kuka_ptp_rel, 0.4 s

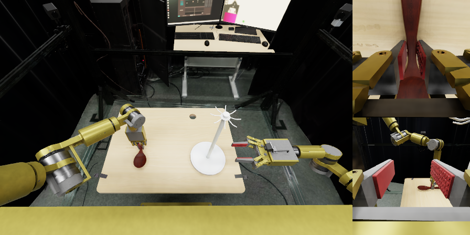R joints -103 53 -105 92 -53 76 -110, 313 -230 343, 1 100 -2, 100 -1 0, 53. L joints -123 -97 144 -49 -23 76 -47, 504 217 16, 0 0 -100, 4 -100 0, 15. Torso joints 241. Base. Camera 62 1 880, 61 0 -79, -1 -100 0

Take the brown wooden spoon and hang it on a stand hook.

R: PTP_REL {A1 -0.48, A2 0.12, A3 0.16, A4 0.36, A5 0.15, A6 0.33, A7 -0.04}
R: GRIP(55.8)
L: GRIP(0.0)
